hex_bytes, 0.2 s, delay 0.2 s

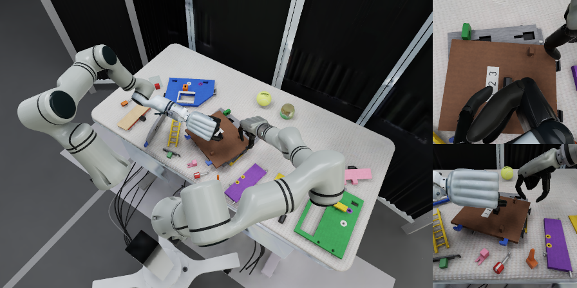R 111 884 587, -38 87 -30, -36 16 92, 35, tips -17 95 113, -33 124 135, -29 87 77, -41 86 60, -60 81 54. L 1 875 641, 41 87 29, 63 -4 -77, 33, tips 18 92 115, 42 119 139, 36 84 80, 48 85 63, 64 81 53. Camera 976, 0 83 55, 100 0 0

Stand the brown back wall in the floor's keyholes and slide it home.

7737637D58057B18909728008008008008008008008008008008008008008008007FA80983080580880CAEC800800800800800800800800800800800800800800800
